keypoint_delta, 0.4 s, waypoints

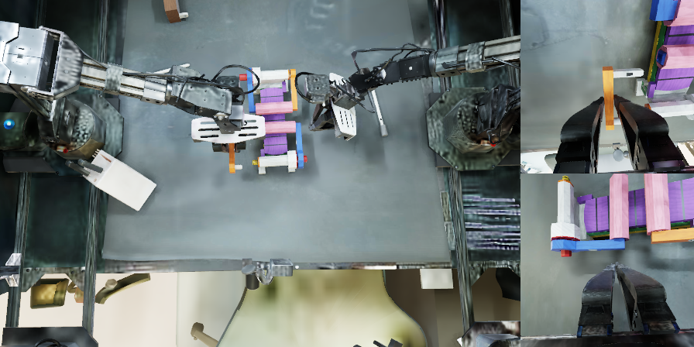R 114 973 291, -58 78 -25, -7 26 96, 0. L -74 962 237, 2 100 -9, 100 -1 4, 11. Camera 1039, -1 98 18, 100 1 0

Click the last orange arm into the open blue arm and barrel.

R500499501499500499499501499 L503505505486500498508499498
